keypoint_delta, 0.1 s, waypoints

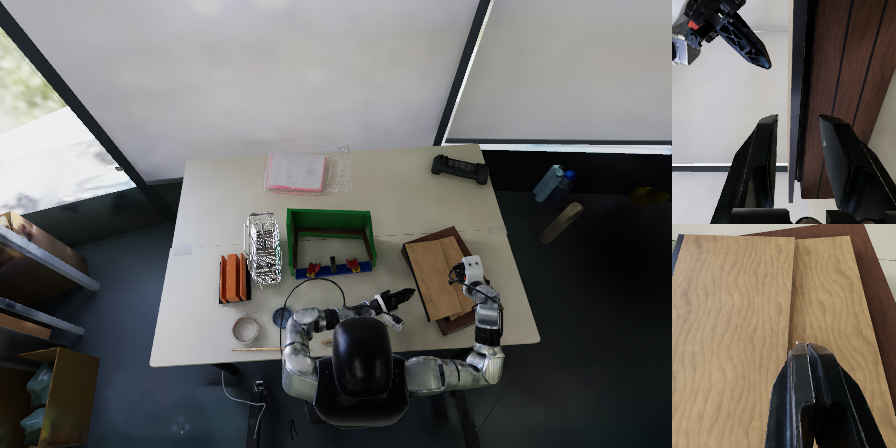R 351 1061 421, -18 64 75, 98 3 21, 0. L 211 1097 363, 93 1 36, -1 100 0, 26. Camera 1175, -2 87 49, 100 2 0

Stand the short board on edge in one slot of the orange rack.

R498500500503501500503501500 L517498511499505503500496503
